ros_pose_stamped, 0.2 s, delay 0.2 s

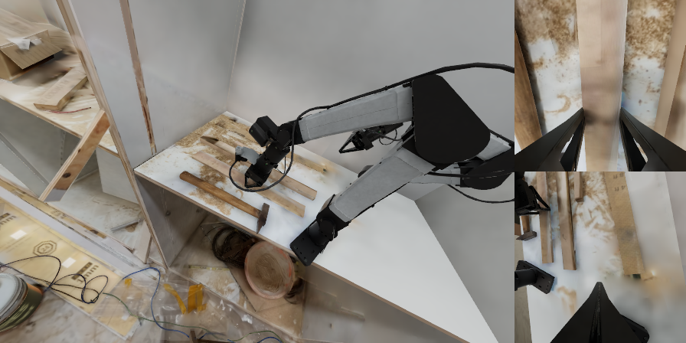R 154 -112 168, 31 35 -88, 37 -90 -23, 0. L 274 237 18, 20 11 -97, 46 -89 -1, 49. Camera 56 554 420, 41 -62 -67, -61 -73 30
right_pose: {position: {x: 0.1535, y: -0.1125, z: 0.1676}, orientation: {x: -0.956, y: -0.165, z: -0.187, w: 0.152}}
right_gripper: {position: 0.0000}
left_pose: {position: {x: 0.2743, y: 0.2368, z: 0.0182}, orientation: {x: -0.965, y: -0.235, z: -0.109, w: 0.033}}
left_gripper: {position: 0.0489}

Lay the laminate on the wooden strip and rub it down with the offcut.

right_pose: {position: {x: 0.1535, y: -0.1125, z: 0.1675}, orientation: {x: -0.957, y: -0.164, z: -0.187, w: 0.152}}
left_pose: {position: {x: 0.2786, y: 0.2383, z: 0.0147}, orientation: {x: -0.966, y: -0.227, z: -0.122, w: 0.029}}
left_gripper: {position: 0.0054}
